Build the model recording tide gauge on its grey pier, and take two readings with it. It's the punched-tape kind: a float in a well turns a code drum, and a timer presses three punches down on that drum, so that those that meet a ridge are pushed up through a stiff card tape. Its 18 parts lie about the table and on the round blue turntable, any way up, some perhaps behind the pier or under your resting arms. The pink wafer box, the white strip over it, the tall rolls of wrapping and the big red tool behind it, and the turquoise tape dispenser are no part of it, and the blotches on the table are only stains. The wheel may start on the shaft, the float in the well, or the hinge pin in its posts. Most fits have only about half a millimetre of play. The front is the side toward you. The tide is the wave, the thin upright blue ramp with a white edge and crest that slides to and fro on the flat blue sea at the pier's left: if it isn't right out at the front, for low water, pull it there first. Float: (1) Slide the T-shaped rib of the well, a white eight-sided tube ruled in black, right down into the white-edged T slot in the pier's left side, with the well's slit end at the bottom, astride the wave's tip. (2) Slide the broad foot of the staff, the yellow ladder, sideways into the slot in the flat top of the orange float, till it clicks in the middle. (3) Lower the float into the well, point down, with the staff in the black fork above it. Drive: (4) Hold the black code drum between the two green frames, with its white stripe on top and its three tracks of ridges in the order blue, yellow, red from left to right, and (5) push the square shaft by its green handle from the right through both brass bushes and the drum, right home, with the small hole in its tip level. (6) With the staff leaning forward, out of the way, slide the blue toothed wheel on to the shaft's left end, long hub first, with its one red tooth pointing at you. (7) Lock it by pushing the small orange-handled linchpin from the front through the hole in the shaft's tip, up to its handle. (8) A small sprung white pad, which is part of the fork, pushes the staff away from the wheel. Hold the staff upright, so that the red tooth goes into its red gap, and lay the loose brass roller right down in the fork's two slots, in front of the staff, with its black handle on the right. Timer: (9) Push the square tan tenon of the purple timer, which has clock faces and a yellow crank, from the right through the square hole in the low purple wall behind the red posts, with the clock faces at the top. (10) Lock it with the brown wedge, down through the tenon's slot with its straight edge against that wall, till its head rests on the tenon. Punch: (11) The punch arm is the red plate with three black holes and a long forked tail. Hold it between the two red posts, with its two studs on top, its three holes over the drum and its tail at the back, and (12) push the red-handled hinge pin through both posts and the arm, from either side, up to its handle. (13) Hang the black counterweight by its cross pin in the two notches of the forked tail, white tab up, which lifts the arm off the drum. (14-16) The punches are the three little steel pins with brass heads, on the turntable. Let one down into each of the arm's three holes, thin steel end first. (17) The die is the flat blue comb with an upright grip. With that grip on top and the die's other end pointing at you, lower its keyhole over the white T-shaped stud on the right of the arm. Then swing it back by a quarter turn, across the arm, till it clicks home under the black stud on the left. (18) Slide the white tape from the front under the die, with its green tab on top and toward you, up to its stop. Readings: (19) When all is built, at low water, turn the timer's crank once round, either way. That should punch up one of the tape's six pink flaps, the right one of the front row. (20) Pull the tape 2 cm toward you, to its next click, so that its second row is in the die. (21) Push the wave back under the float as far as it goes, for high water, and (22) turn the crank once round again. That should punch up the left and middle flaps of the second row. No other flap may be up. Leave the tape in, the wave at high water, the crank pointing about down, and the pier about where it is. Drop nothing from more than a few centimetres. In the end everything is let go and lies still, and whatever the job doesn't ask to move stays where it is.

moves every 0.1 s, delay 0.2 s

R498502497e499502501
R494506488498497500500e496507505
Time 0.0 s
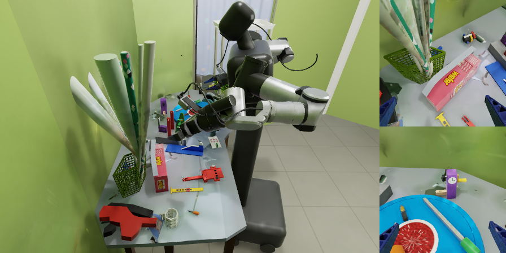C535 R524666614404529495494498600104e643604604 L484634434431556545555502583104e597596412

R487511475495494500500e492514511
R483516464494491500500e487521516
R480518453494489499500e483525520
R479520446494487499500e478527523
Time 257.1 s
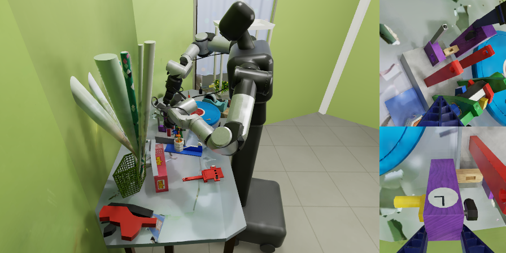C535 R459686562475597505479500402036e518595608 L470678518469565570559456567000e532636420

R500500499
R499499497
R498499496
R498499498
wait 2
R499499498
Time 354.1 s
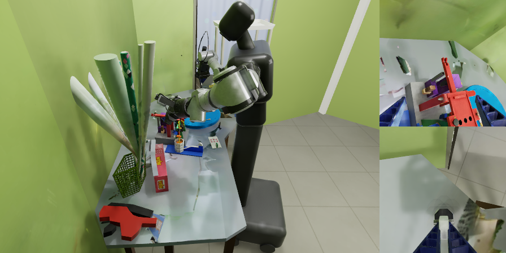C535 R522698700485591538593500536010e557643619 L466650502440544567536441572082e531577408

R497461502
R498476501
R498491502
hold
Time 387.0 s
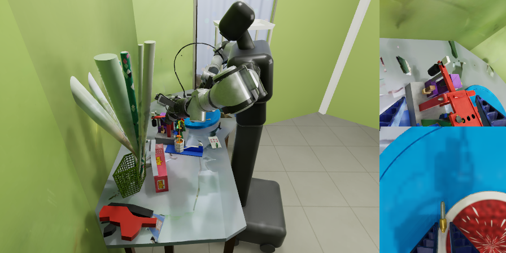C535 R504707580457590497493500600007e555617637 L466650502440544567536441572082e531577408

R500500500500500500494
R500500501500500500494
R500493501
R500486500
R498478498
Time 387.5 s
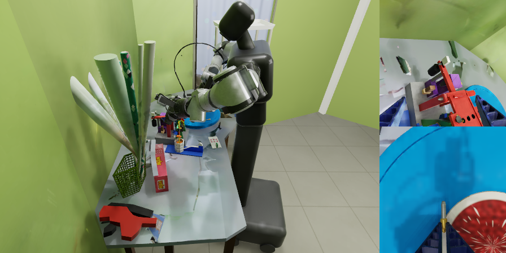C535 R504706581458591497493500600007e555616637 L466650502440544567536441572082e531577408

R499474498
R498483498
R498493498
hold
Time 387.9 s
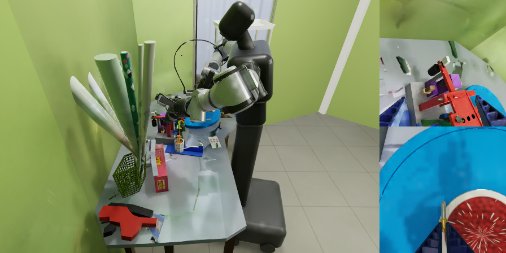C535 R504699580457590497493500600007e554612639 L466650502440544567536441572082e531577408

R499498499
R499499499
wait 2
R499499499499502500494e499501499
R496499498497508498494e497502498
R494499496493515495494e495504496
R488497494490522494493e493504495
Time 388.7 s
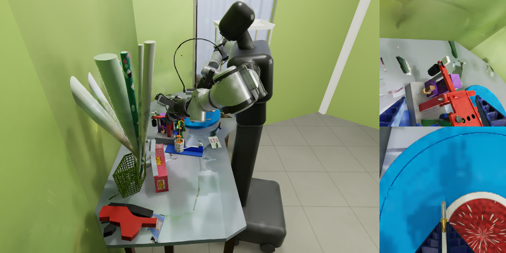C535 R504698580459591497498502600007e553612638 L466650502440544567536441572082e531577408

R486494490487528492494e491506494
R485490485484532490494e490507493
R484484479481534489494e490507492
R484479473479536486494e490507491
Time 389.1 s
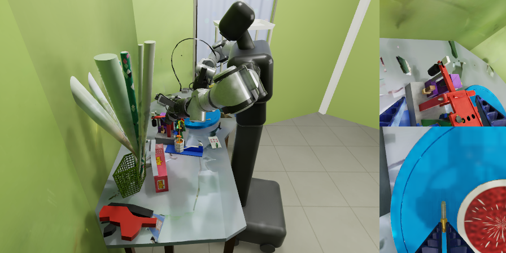C535 R499695573471595492544521588007e549615635 L466650502440544567536441572082e531577408

R485473468478536484494e489508490
R485466465477534483494e489507491
R487460463476532482494e491506491
R487457466477528482494e492506492
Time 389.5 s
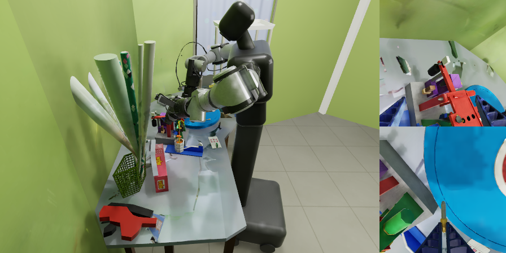C535 R495685561484595474582528551007e546617632 L466650502440544567536441572082e531577408

R489457469478523483493e493506492
R491461476482518485493e494504494
R494470483486512488493e496503495
R495481490492507493493e497502497
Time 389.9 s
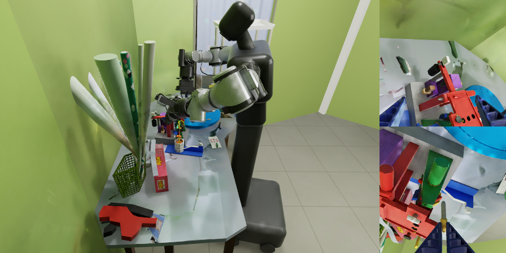C535 R491666547495585447599512510007e543620629 L466650502440544567536441572082e531577408

R497493497497503497493e499501499
R499498499
hold
hold
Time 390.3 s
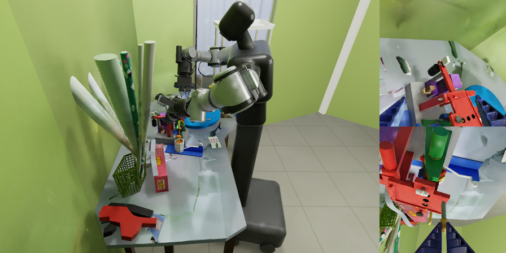C535 R490662545496582443599509506007e542621628 L466650502440544567536441572082e531577408

hold
R498501495496502498493e502506498
R494503482485506493493e505519492
R487506473475510488493e510534486
R480510476471515486493e514540481
R477511484473517487493e517536482
